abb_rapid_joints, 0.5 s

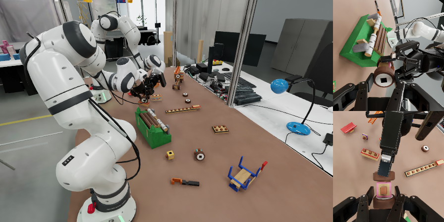R joints -51 -28 120 -127 35 168 -20, 279 72 183, 36 37 -86, 88 -45 18, 54. L joints -18 18 -9 -128 -67 100 63, 300 112 195, -60 -74 -30, -30 -14 94, 51. Camera 53 -936 716, 30 79 -53, 93 -36 0
T_ROB_R: MoveAbsJ [-50.7,-27.6,119.8,-127.0,35.3,168.2,-20.0], vmax, fine, tool0;
T_ROB_R: g_MoveTo 53.5;
T_ROB_L: MoveAbsJ [-18.0,18.0,-9.0,-127.7,-66.7,99.9,63.5], vmax, fine, tool0;
T_ROB_L: g_MoveTo 51.2;

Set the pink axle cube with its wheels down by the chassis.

T_ROB_R: MoveAbsJ [-51.2,-27.1,120.6,-127.2,35.7,170.2,-21.4], vmax, fine, tool0;
T_ROB_R: g_MoveTo 53.4;
T_ROB_L: MoveAbsJ [-18.0,17.9,-9.0,-127.7,-66.7,99.9,63.5], vmax, fine, tool0;
T_ROB_L: g_MoveTo 11.2;
